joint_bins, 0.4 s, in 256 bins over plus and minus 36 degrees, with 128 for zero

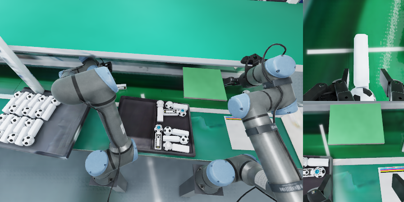R joints -72 -55 -111 -76 82 15, 382 -363 418, 48 1 -88, -1 -100 -1, 87. L joints -61 -115 -97 -64 63 106, 631 371 87, 12 -44 -89, -97 -24 -1, 49. Camera -181 36 1039, 57 2 -82, 7 -100 2

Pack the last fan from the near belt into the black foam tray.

128 128 128 128 128 128 254 126 125 128 132 130 126 162
